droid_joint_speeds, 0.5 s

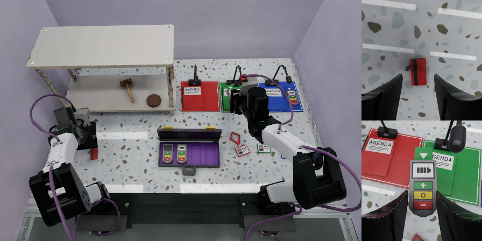R joints 15 77 38 16 2 1, 389 -211 143, 90 20 -40, 21 -98 -1, 40. L joints 22 69 37 -31 7 13, 231 388 58, 46 6 -89, 14 -99 0, 50. Camera -176 -5 964, 49 2 -87, 0 -100 -2

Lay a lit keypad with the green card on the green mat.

[-0.31, 0.34, 0.08, 0.10, -0.05, -0.03, 1.00, 0.00, 0.00, 0.00, 0.00, 0.00, 0.00, 0.42]
